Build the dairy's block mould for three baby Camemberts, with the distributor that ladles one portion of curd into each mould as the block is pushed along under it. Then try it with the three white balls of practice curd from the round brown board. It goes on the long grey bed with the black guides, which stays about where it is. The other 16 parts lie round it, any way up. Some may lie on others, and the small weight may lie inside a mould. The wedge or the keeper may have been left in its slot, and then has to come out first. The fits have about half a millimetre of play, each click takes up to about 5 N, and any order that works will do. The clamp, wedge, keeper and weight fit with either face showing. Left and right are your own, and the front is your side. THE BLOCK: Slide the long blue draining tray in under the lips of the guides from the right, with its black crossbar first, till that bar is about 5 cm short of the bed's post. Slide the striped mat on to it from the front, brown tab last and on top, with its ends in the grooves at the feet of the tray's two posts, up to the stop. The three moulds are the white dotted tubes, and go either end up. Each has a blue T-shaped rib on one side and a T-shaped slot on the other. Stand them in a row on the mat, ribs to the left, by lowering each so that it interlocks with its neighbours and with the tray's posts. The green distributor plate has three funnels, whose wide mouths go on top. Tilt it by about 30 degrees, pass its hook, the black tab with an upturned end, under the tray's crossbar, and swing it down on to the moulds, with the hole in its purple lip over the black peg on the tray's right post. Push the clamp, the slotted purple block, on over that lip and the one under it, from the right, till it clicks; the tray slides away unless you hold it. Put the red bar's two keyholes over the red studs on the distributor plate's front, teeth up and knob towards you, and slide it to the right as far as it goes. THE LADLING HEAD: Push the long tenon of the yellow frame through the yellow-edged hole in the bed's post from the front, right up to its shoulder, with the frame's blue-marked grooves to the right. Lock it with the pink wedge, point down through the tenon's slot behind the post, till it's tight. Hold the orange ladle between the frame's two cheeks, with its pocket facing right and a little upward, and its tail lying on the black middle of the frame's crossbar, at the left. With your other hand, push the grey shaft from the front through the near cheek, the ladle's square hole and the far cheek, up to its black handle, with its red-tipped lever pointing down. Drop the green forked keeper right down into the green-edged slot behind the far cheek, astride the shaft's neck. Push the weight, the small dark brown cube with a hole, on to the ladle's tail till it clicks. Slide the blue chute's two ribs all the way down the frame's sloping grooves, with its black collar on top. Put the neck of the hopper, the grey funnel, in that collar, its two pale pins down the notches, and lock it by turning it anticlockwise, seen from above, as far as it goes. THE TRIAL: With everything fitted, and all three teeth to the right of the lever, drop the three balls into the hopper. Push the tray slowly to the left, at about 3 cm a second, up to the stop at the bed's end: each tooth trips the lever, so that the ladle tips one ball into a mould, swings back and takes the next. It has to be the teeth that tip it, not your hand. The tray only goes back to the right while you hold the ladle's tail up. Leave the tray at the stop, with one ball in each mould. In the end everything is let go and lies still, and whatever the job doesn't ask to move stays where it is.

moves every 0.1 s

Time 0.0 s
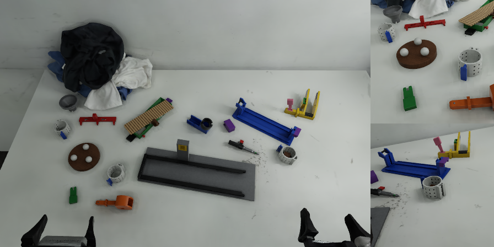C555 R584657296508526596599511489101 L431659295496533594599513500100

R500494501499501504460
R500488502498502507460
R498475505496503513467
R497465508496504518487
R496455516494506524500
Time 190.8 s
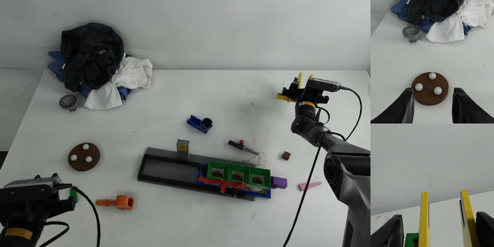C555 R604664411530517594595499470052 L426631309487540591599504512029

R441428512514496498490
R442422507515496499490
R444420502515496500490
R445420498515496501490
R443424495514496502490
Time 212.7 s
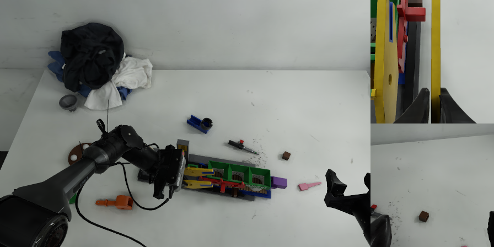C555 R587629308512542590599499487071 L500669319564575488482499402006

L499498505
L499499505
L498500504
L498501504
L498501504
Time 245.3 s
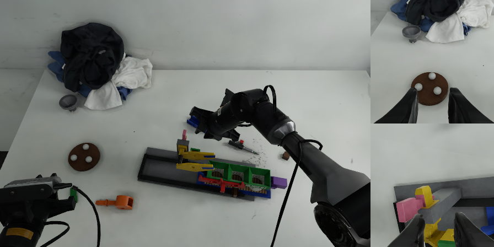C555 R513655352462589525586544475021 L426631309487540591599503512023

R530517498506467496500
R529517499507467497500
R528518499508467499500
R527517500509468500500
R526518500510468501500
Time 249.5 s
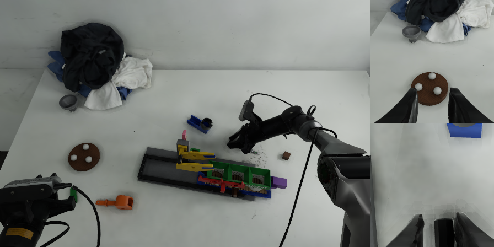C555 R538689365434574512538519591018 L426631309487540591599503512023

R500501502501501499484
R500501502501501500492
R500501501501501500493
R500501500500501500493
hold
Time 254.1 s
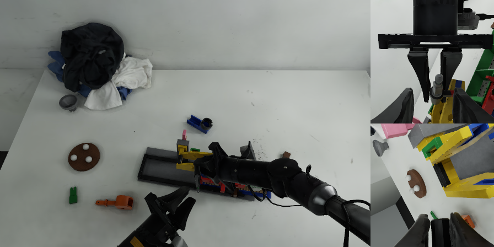C555 R508656327427557539538580454014 L502645304568508573538581456029

R499496503
R499496502
R499497502
R500498501
hold
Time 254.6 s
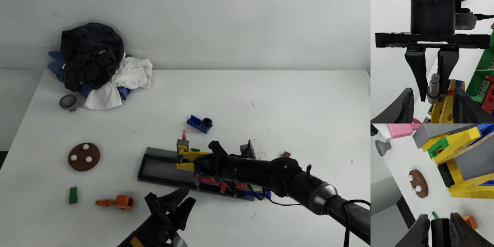C555 R508655328427556539538581455014 L502645304568508573538581456029

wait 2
L501501502501501499500
L503502505503503499500
L504502507504503498500
L503501509504503497500
L506501511503502498500
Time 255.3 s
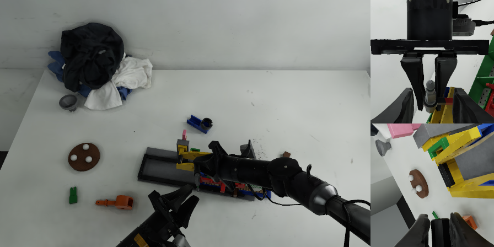C555 R508655328427556539538581455014 L504646305571504570538582457029

L509501513
L511500515
L511499516
L508500513
L505501510
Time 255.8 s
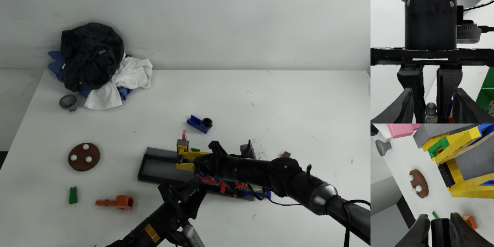C555 R508655328427556539538581455014 L510646310572502569539582458029

L502502507
L500502506
L499502504
L498503504
L497503503499499501470
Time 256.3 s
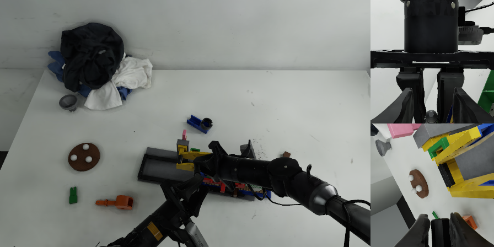C555 R508655328427556539538581455014 L511645311572501569539582458023

L497503503499499501470
L497503503499499501484
L498504502498499502493
L498504501498500502493
L498504501498500502493
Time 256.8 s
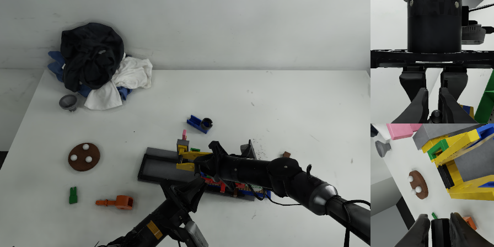C555 R508655328428556540538581455014 L511645312572501569539582458008

L498504500
L498504500
L499504500
L499504500
L499503500
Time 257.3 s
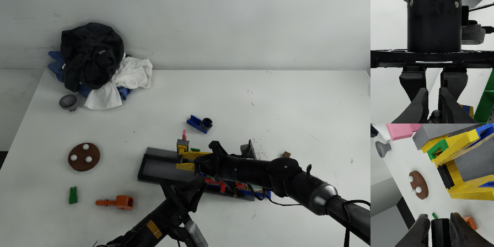C555 R508655328428556540538581455014 L511645312572502569539582458008

L499503500
L499503500
L499503500
L499503500
R499500500500500500514 L499503500
R499500500500500500514 L500502500
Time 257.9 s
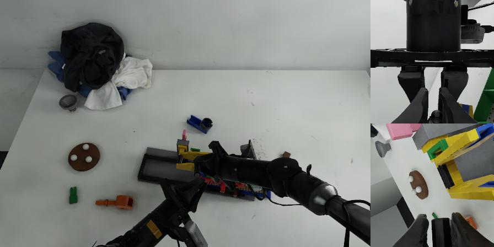C555 R508655328427556540538581455021 L510646312572504569537582457008

R499500500500500500511 L500502500
L501495500502500498493
L502489501503500496493
L502488501504500496493
L502489500503500496493
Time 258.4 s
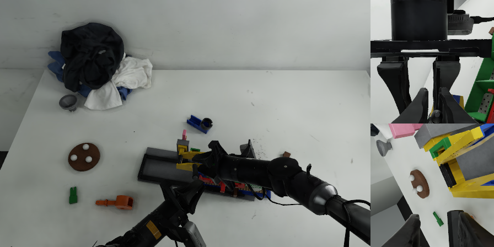C555 R508654328427556540538581455027 L510648312572507569536582455008

L502491500503500497493
L501492501502500497493
R501502500 L501495500
R501501500 L501498500
hold
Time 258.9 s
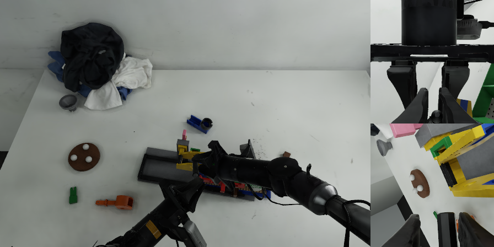C555 R508654328427556540538581455027 L510646312572503570538582458008

hold
R501501500
R501501500
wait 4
R507496497
R513491494 L500501500
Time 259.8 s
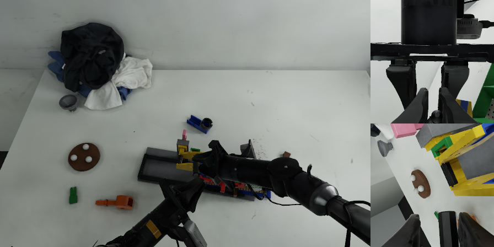C555 R508653328427556540537581455027 L510646312572503570538582457008

R523487489500500499500 L499491504500499497493
R531486487501500497500 L497482507499497493493
R535497496507499489509 L494466514497495487493
R536509507513498481509 L492453519496493482493
R536516516518498475500 L488443527492491477493
